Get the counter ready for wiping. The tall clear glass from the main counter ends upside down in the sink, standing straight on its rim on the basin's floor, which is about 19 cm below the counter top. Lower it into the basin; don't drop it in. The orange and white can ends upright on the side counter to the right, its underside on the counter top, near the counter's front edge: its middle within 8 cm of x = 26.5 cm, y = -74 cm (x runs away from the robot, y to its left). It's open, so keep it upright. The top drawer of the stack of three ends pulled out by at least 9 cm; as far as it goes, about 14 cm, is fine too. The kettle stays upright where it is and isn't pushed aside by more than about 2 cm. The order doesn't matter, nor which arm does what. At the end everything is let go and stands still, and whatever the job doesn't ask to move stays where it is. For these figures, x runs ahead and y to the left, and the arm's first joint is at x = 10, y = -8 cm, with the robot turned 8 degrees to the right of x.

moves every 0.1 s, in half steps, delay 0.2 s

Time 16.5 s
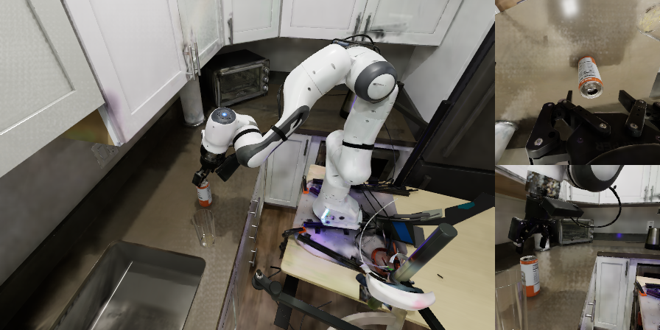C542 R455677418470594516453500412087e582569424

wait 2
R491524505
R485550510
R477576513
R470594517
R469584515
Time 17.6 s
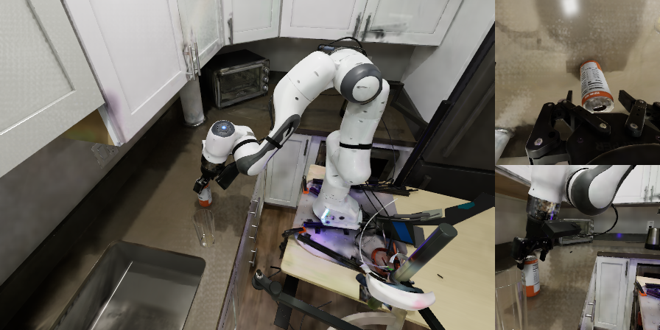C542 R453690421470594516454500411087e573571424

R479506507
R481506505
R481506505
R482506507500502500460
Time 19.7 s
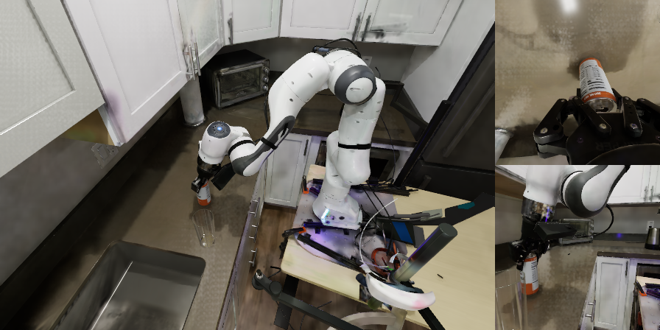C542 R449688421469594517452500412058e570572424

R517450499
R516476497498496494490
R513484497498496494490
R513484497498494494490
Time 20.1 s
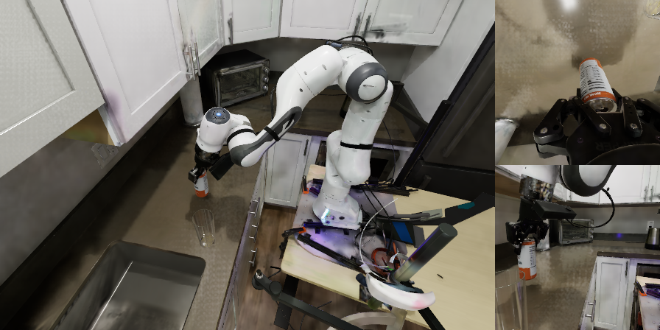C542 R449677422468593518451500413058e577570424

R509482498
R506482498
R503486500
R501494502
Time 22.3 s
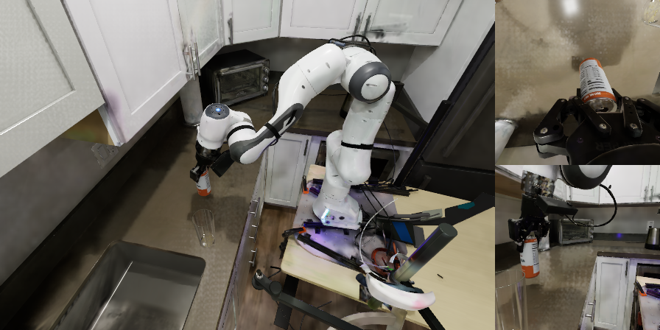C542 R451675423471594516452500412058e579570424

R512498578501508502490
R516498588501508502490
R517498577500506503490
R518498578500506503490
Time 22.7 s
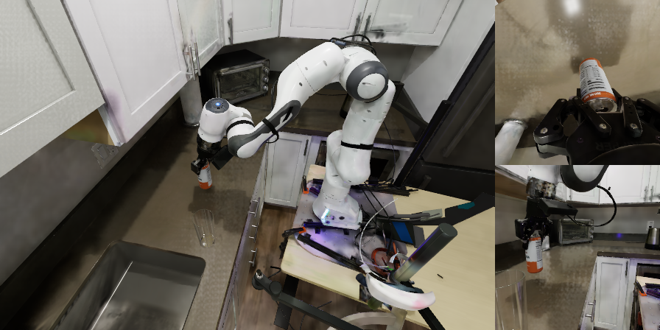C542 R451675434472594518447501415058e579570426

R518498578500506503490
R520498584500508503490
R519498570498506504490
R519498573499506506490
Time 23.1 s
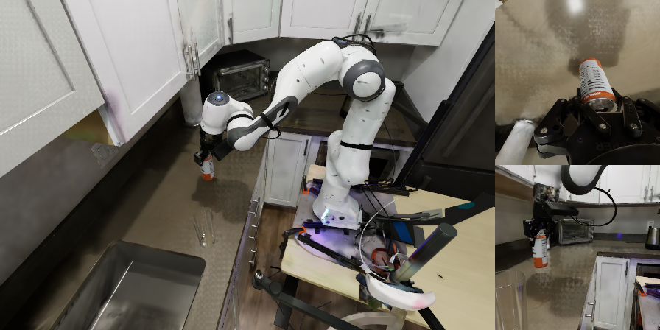C542 R452675447474595520443502418058e579570427

R518498576499506506490
R519498586499506506490
R516498570500506503490
R520500572500506503490
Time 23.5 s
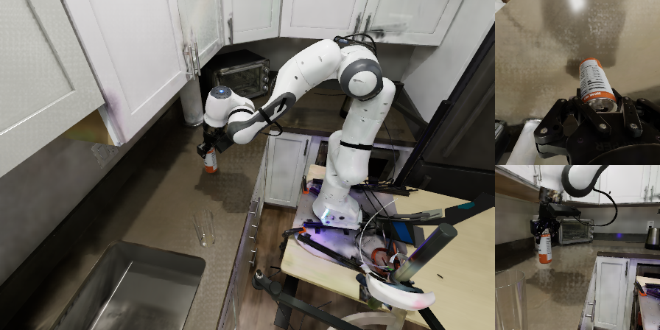C542 R454675459475594521439501421058e579570429

R520500574500506503490
R522500583500508503490
R517500571501506504490
R519500573501508504490
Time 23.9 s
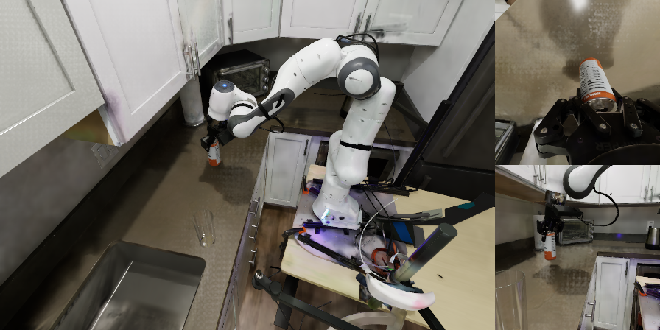C542 R457675471476595522435501424058e579570430

R523500575501508504490
R527502584500508503490
R523502569500506503490
R527500571501508504490
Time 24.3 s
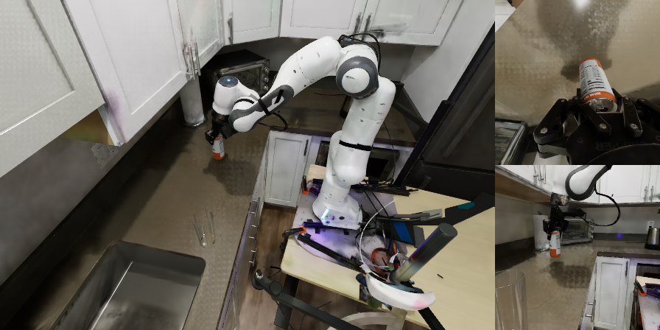C542 R461675482477594524431501428058e580570432

R530500571501508504490
R536500579501510504490
R532502564501508504490
R538502565501508504490
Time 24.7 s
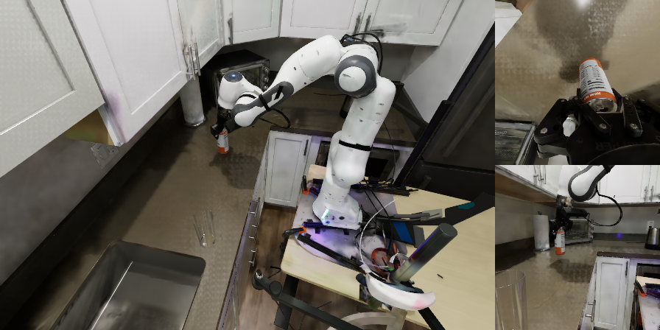C542 R466675494478594525427501432058e581570433

R542502564501508504490
R552502569501510504490
R544502557501508504490
R549502556501508504490
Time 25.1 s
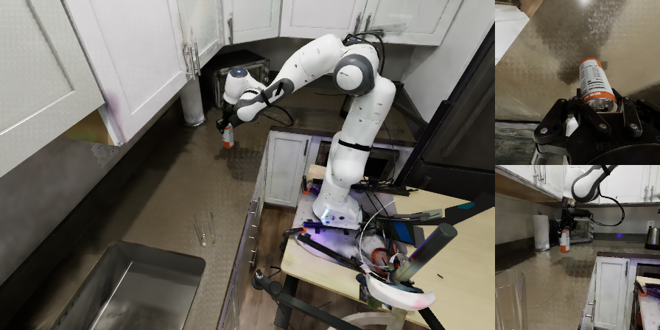C542 R472675504480594526423501436058e581570434

R554500556501508504490
R561500561501508504490
R552498550501506504490
R553498552501506504490
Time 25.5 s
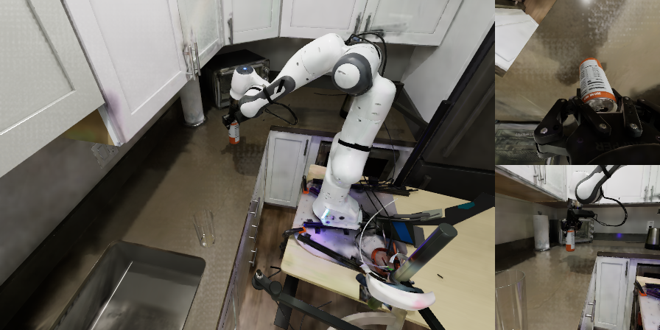C542 R480675515482594527419501441058e582570436

R556496552501508504490
R561496558501510504490
R552496548501508504490
R553496549501508504490
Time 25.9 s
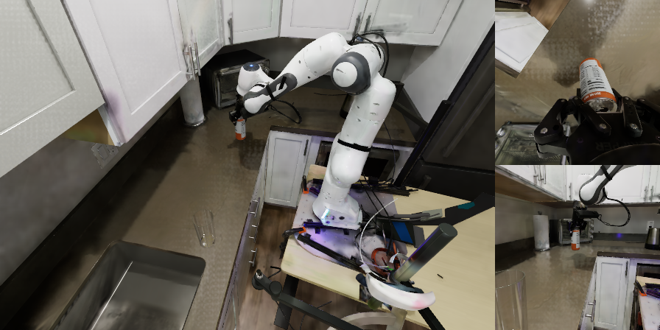C542 R488676524484595528416502446058e583570437

R553496552502508506490
R560496560502508506490
R550496552502506506490
R553496552501508504490
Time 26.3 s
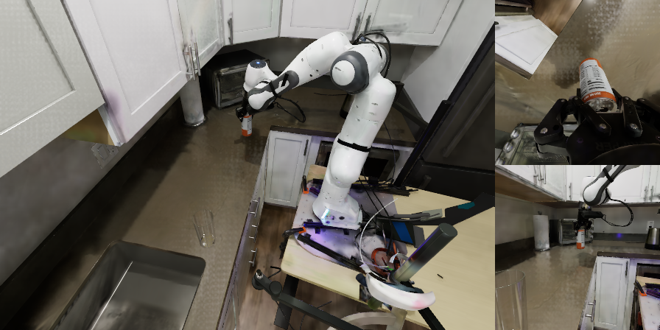C542 R497675533485595529413501451058e585570438

R556498552503508503490
R562496560503510503490
R550496552503508503490
R553496555503508503490
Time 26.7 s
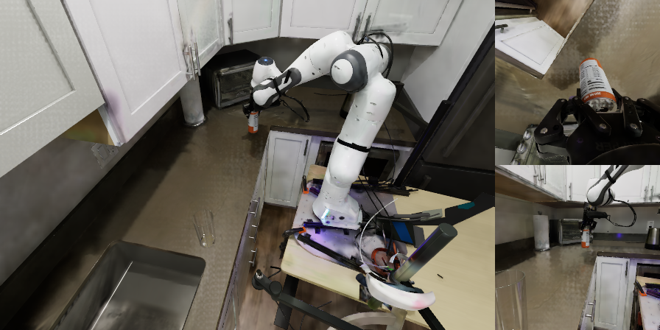C542 R506675541486595529410501456058e586570439

R557498557503508503490
R565498563504510502490
R553500555504508502490
R556498555504508502490
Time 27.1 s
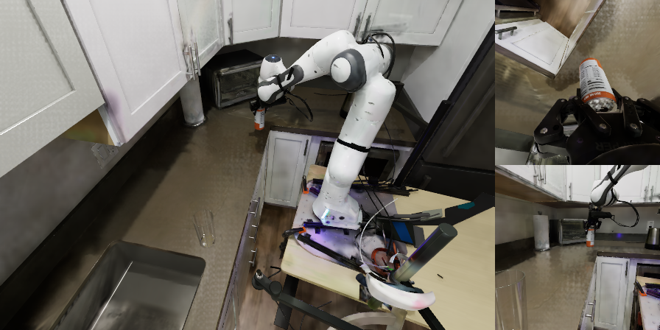C542 R515675548487595530408500461058e587570440

R559500555504508502490
R568498561504510502490
R559498553504508502490
R562498553506508501490
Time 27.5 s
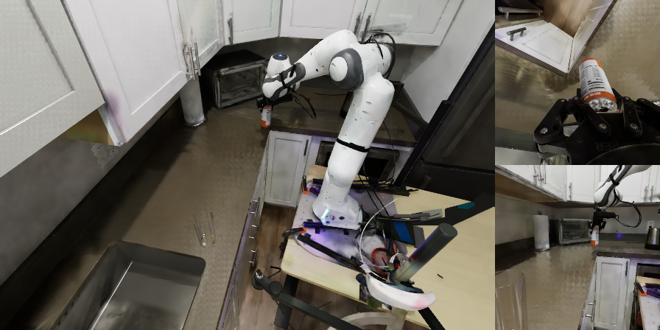C542 R525675555489595530406500466058e587570441

R564498553504508499490
R573500557504510499490
R559500550503508500490
R562500550503508500490
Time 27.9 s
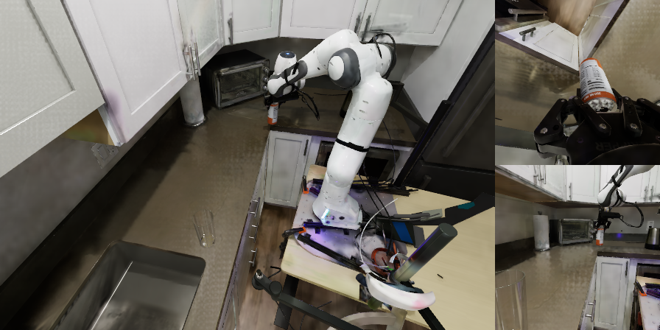C542 R535675562490595531404500471058e587570442

R566500552503508500490
R575500557504510499490
R563498549504508499490
R566498549504508499490
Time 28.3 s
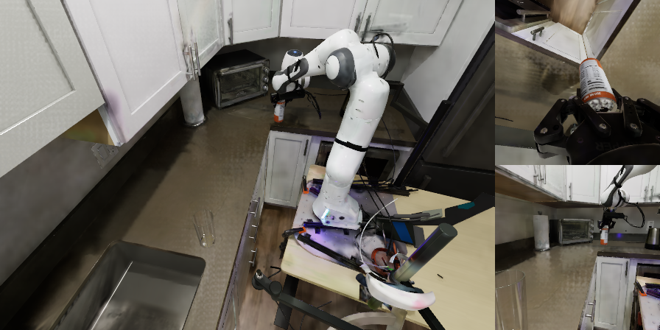C542 R546675568492595531403499476058e587571444

R569498552504508499490
R578500557504510499490
R566500549503508497490
R568502551503508497490
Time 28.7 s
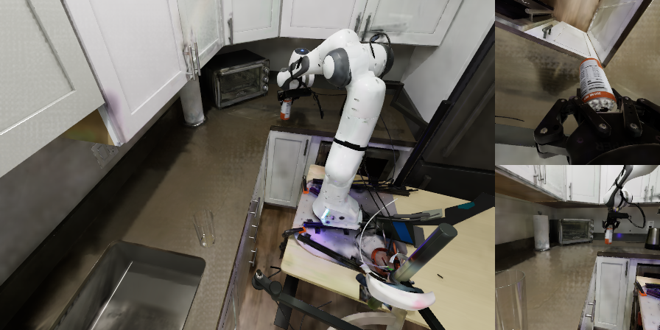C542 R556675575493594532402499482058e585571446

R569502552502510499490
R578502557502510499490
R569502549500508497490
R571504548500508497490
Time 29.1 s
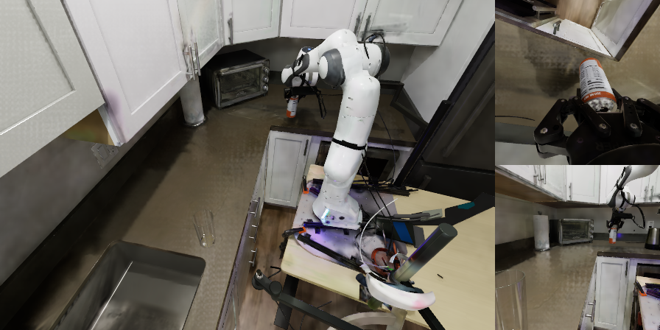C542 R566675581494594534401499487058e583573449

R573506548497510497490
R582506552497512497490
R567506543497508497490
R555532538500506497490
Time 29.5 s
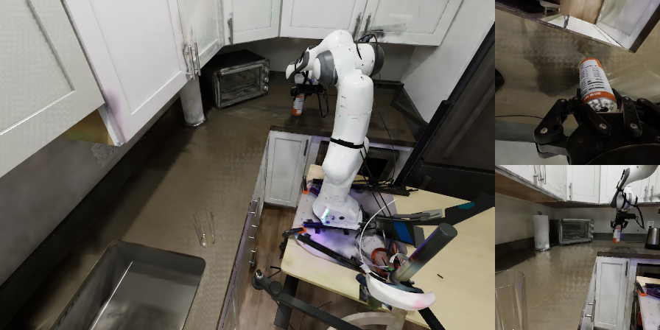C542 R577675588496594534400499492058e581575454

R541560531499504498490
R528558521
R518566519
R511566517
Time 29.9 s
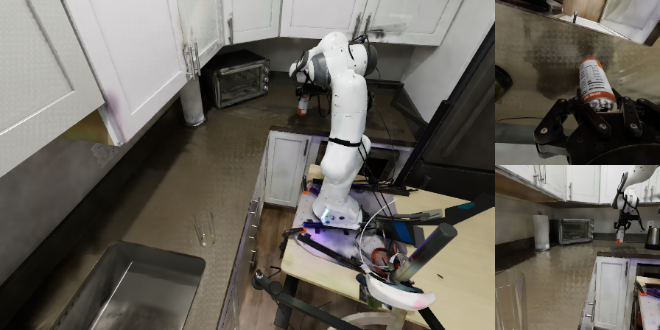C542 R585679592497594533400499496058e578577459

R507558515
R507548512
R509534511
R509522508
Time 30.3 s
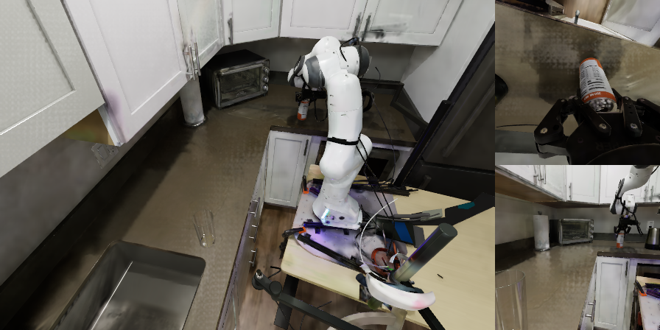C542 R585688593498595532400499496058e575580464

R509512508
R509506508
R508502506
R508502506
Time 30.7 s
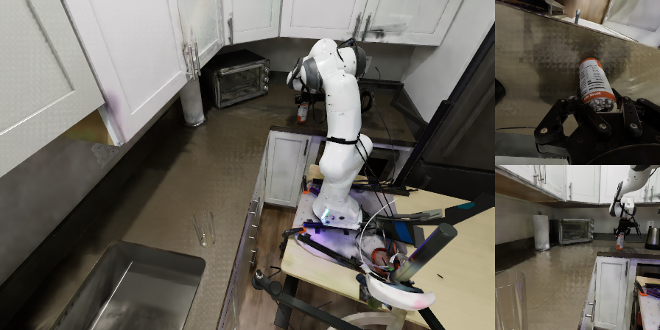C542 R586691593499595532400500496058e574582466

R508502506504500499530
R508502506504500499530
R507504505503500500530
R504506499500500500521
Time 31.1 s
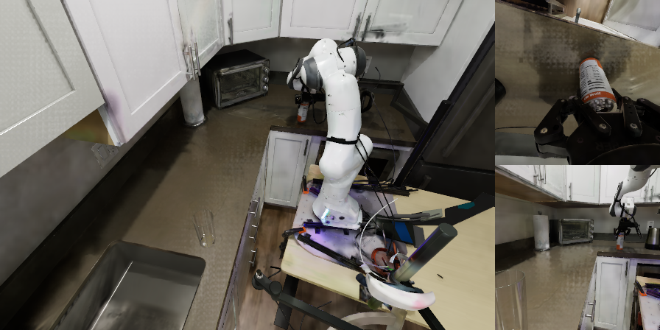C542 R586691594499594533400500496062e574582466

R502508496500500500511
R499506496
R498506494
R499506493
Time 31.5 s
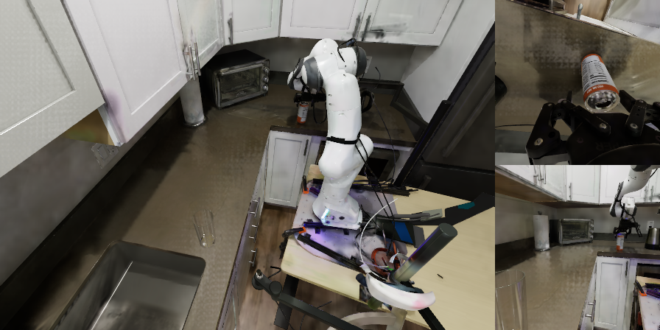C542 R587691595499594534400500496087e574582467

R501506494
R502504496
hold
hold
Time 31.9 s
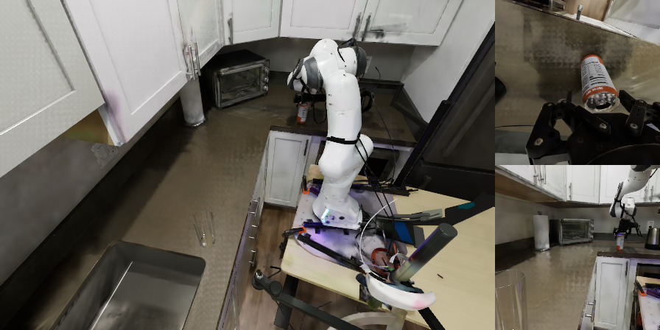C542 R587691594499594534400500496087e574582466

hold
R499476498
R499454498
R499416498
R500384497
R500366490
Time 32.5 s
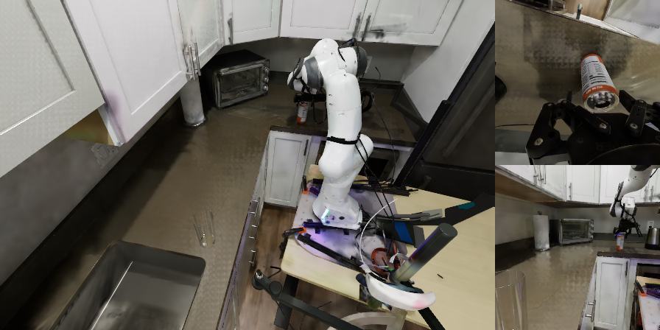C542 R587689595499594535400500496087e575581465

R501358486494504502500
R502358483493506501460
R504362483493506501460
R506404485492506499460
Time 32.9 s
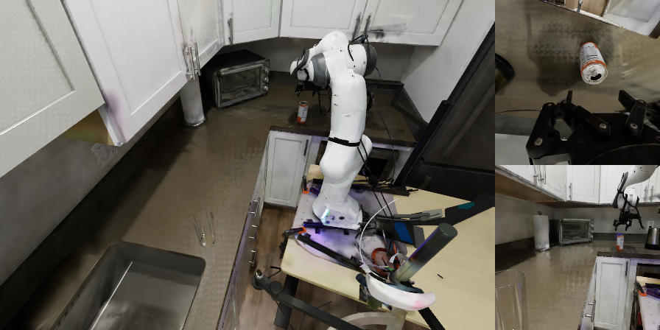C542 R586671596498593537400500494085e579577459

R507444486493506498463
R510480487492506496474
R508496488493508495484
R510498490493508495494
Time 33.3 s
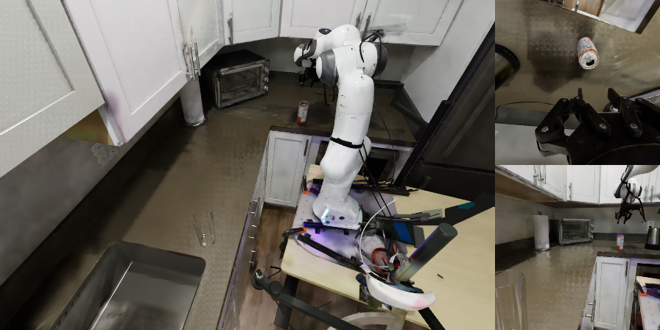C542 R586657595496593537400498494048e584574454

R510498490493508495500
R509496492495506497500
R505494496
R503494500
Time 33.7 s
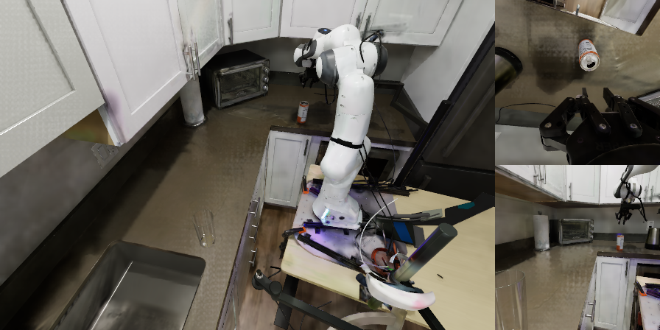C542 R586657594498594535400499496037e584574454

hold
hold
hold
hold
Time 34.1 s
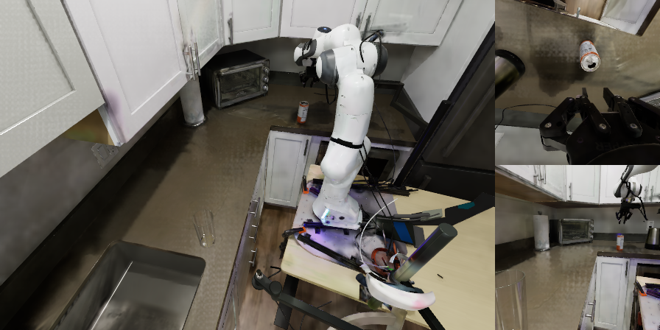C542 R587656594499594534400500497037e583574454

hold
R484510493498500504500e499500498
R434532467492500512500e501496489
R361562425485500526500e505490475
R280592368473502540500e513484459
R317572384480500535500e517484460
R286574332471502540500e527480444
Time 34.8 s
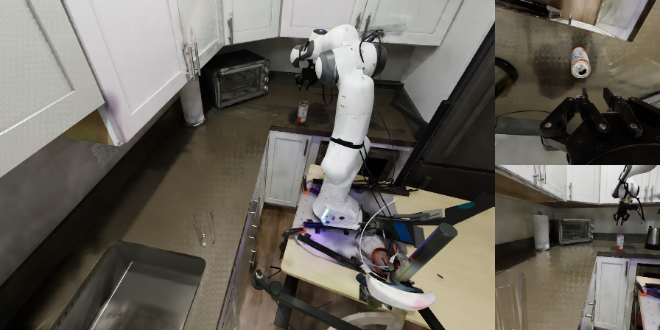C542 R576662589495596529400495498037e583574453

R259578264460504543500e540476429
R313556299468504537500e540478436
R300560235460504533500e550478422
R376534309472504523500e544482440
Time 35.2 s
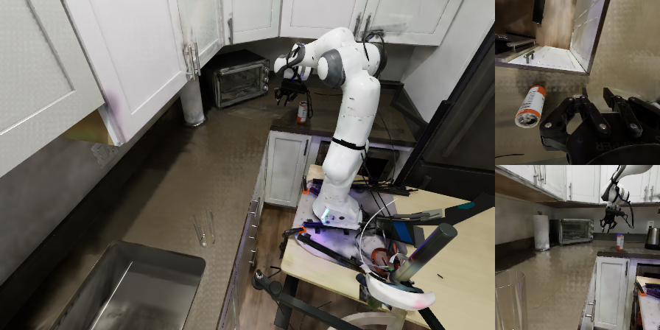C542 R542675565479597512402479501037e583572448

R362546235462504521500e553482426
R411528304473506517500e547486441
R404542226463506512500e557488427
R442526301474506509500e548490442
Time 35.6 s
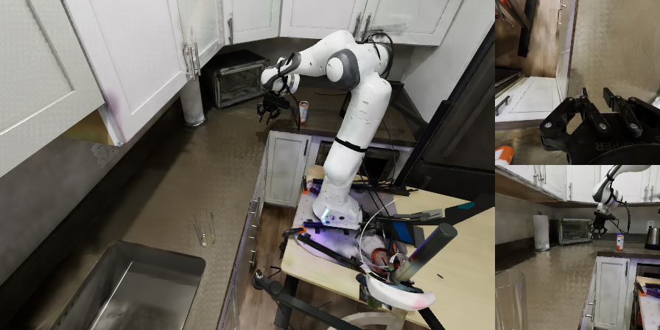C542 R517684532471595494404471506037e586570440

R451542232467508501500e560492428
R480554193464510494500e570496419
R497542257472508494500e562498431
R531548254474508488500e571500426
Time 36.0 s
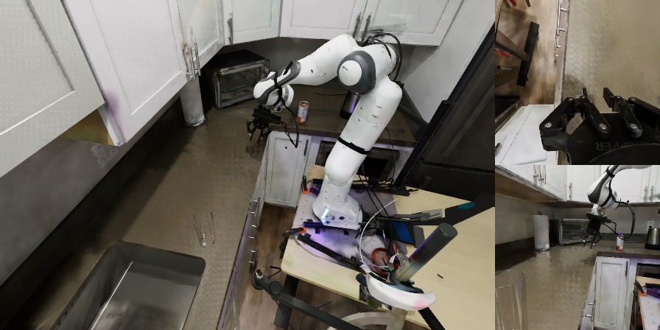C542 R505691496471593477405473512037e590569433

R561550276479512484500e575504428
R582558285481514480500e578508428
R587552322486514480500e575510433
R571536385494514487500e563510448
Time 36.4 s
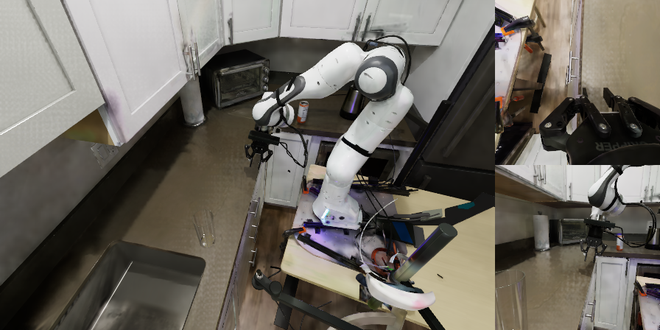C542 R508701457480591463402485516037e596569425

R544516443499512496500e549508462
R520504481501510502500
R507498496502510506500
R502498499502508506500
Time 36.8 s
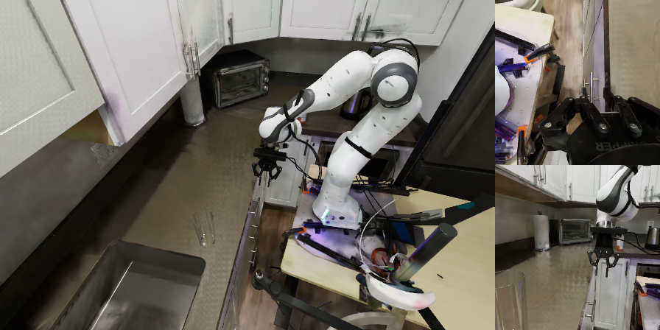C542 R517706439488590459402495519037e602569419

R500500500504508505500
R500500500504508505500
R501500502504506505500
R501500504
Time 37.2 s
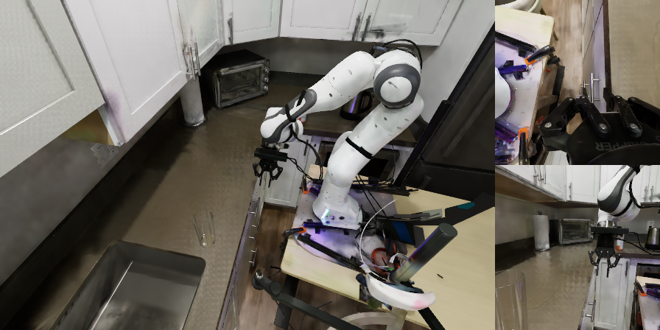C542 R518706438487590458402495521037e604570418

R502500506
R501500504
R501502504
hold
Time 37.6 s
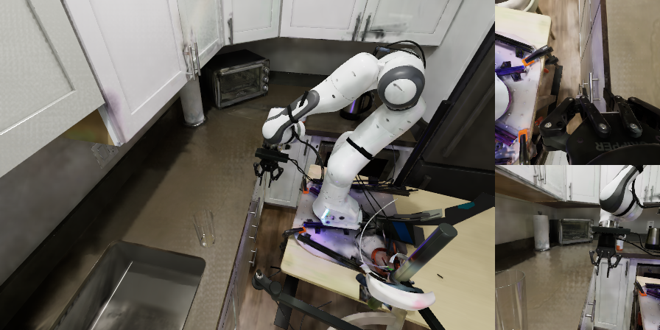C542 R518706438484590460403493523037e606570417

hold
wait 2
R503530500504500507500
R508558501508500516500
R514586499510498525500
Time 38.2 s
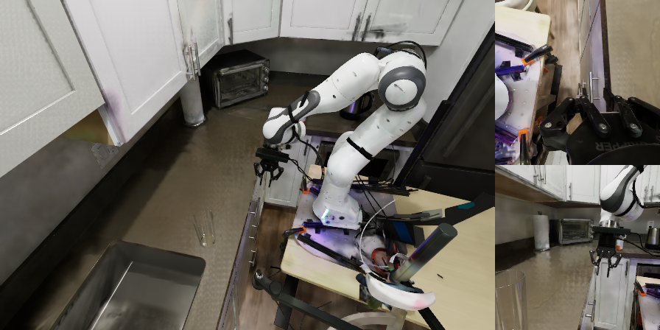C542 R518706439483590461403492524037e605570417

R520602496512496527500
R520598499515494524500
R513602500516494526500e351498561
R514610499519494529500e330510570
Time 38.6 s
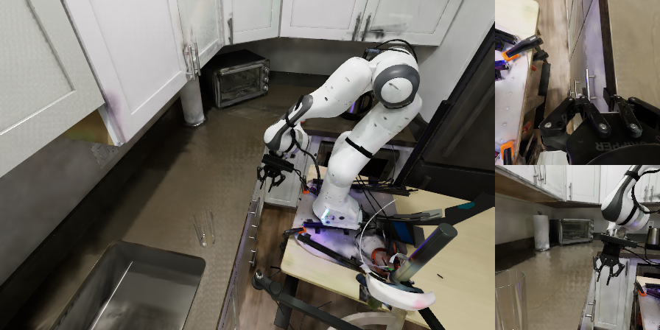C542 R518716439468588466406476526037e600569419

R506586501516492523500e358512557
R485582504517494530500e353524570
R471584509518494534500
R459584510517496540500
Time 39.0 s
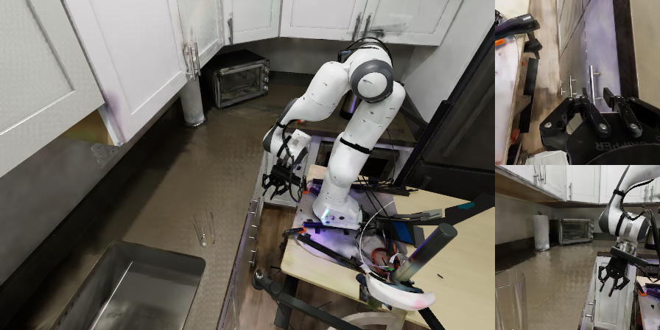C542 R521727438456585472411462525037e584569426

R457586514519496542500
R453584518517498533500
R452580517513498523500e369572587
R449572514509498514500e392568571
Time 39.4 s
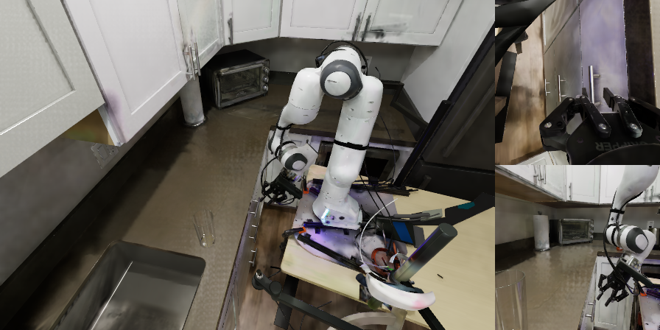C542 R517736436440577477420443521037e567573435

R448562506505498509500
R458546503502498506500
R467534501504496505500
R478522502504496505500
